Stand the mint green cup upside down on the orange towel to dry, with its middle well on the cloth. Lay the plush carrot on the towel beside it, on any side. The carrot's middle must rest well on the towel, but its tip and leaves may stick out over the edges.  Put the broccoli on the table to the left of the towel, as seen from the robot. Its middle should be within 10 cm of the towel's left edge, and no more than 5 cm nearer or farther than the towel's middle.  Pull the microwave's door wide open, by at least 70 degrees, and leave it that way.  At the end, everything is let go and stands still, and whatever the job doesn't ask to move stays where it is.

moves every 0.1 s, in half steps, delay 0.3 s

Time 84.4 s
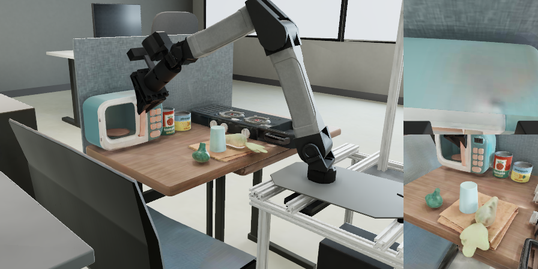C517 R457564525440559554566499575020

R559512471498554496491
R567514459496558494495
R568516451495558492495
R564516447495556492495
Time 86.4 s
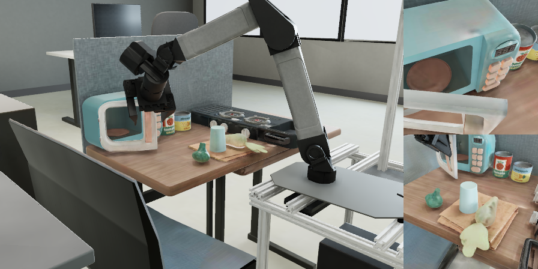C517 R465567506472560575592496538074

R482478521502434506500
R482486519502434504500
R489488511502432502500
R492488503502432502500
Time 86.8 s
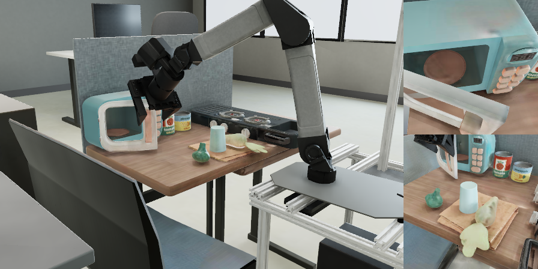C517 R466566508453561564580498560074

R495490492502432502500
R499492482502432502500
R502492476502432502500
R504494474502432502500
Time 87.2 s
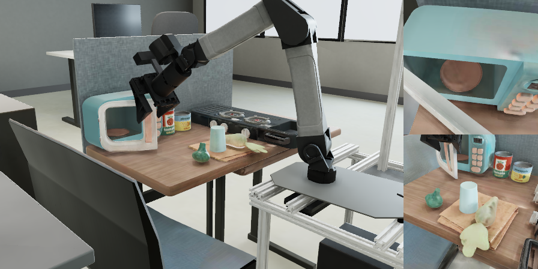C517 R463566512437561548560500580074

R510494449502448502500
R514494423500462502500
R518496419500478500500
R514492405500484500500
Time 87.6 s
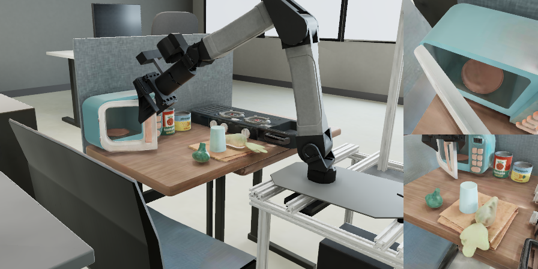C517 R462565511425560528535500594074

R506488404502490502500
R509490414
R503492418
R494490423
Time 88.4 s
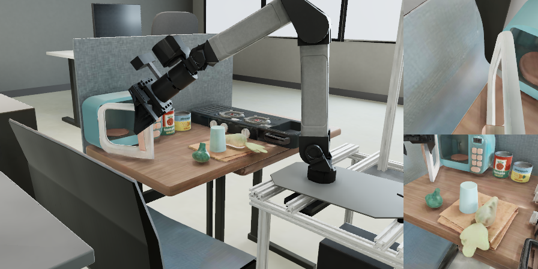C517 R461566485422561516520500598074

R503484464500506502500
R529474490500506502500
R552468506500508500500
R563464509500506500500
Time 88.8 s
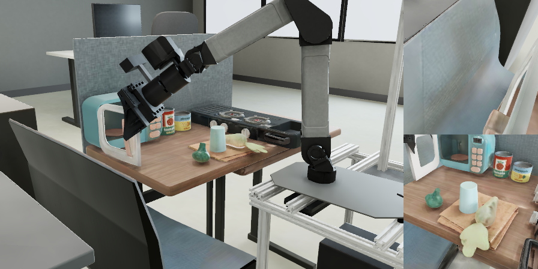C517 R457565473422560515519500598074

R565472509
R561488509498504494500
R558506507497504490500
R554512504497502490500
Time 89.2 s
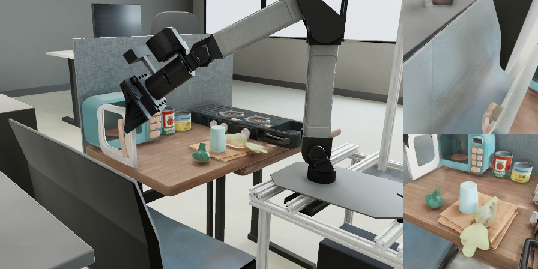C517 R460559471419557516520500598074

R552512502497502490500
R550508504499502492500
R546504504499500492500
R546504504498500494500
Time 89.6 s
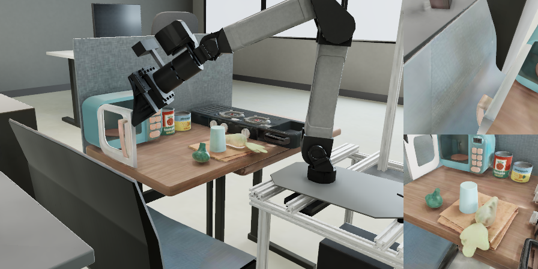C517 R464556472419557517521500598074

R540508503499500492500
R536512503499500492500
R530514502499500492500
R528514502498500494500
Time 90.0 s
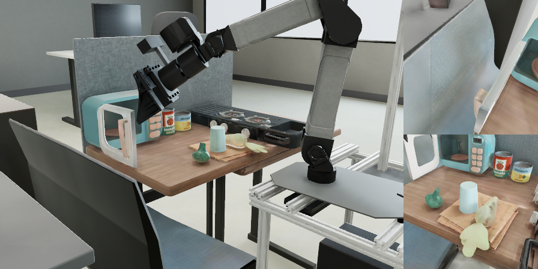C517 R467554472420557518522500598074

R528512502498500494500
R528512502498500494500
R522510502
R514506501
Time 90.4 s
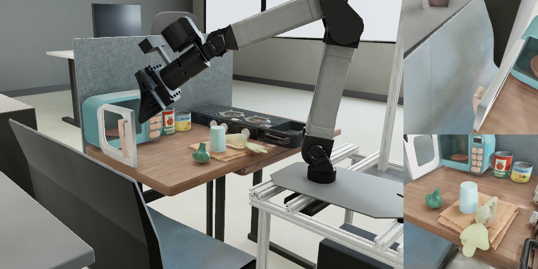C517 R468555472420557518522500598074

R506504498
R502504498
hold
hold
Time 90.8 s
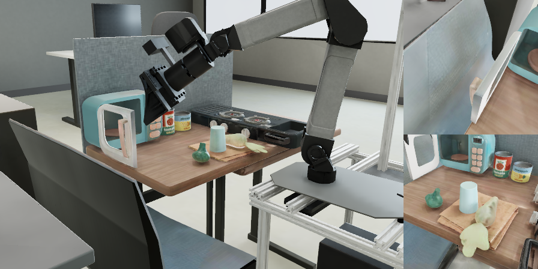C517 R471556472421559518522500597074

hold
hold
hold
hold
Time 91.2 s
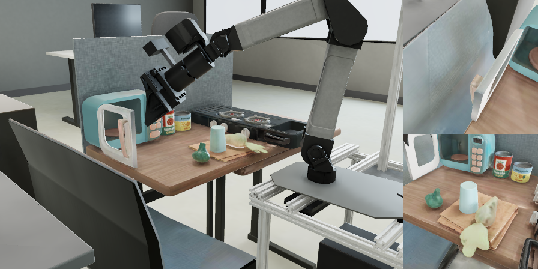C517 R471556472422560518522500598074

hold
hold
hold
hold
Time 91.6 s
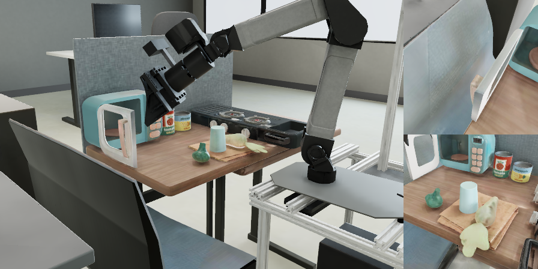C517 R471556472422560518522500598074

hold
hold
hold
hold
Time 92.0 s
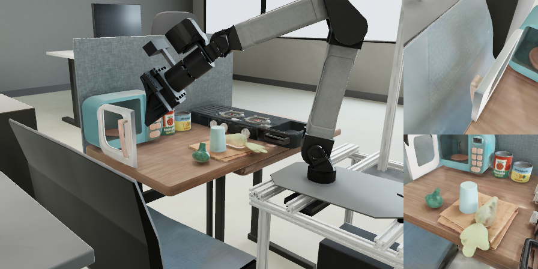C517 R471556472422560518522500598074

done
